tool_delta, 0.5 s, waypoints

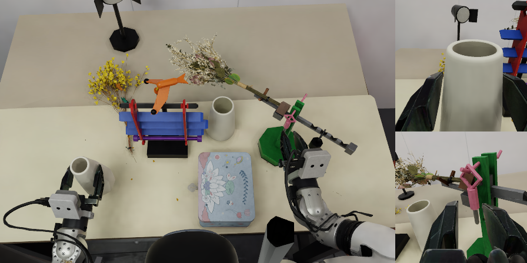R 201 675 339, -13 2 99, 98 18 12, 22. L -247 695 269, 5 -8 100, 100 -4 -6, 54. Camera 864, 0 89 46, 100 1 0

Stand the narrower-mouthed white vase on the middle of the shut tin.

R500500500500500500501 L518649525429504493459
